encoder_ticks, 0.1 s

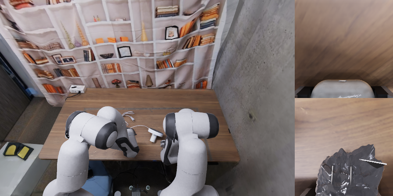R joints 4 28 -10 -157 -14 195 64, 390 -272 12, 17 -3 -99, -16 -99 0, 45. L joints -24 30 -5 -134 -136 167 25, 403 54 16, 29 -37 -88, 80 60 0, 61. Camera -130 -68 1141, 67 0 -74, 0 -100 0
2097,2370,1939,263,1885,4269,2780,45,1780,2388,1995,518,506,3943,2333,61

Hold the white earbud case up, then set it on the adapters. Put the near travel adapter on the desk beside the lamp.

2096,2357,1938,256,1884,4262,2779,40,1782,2384,1994,515,509,3944,2330,55
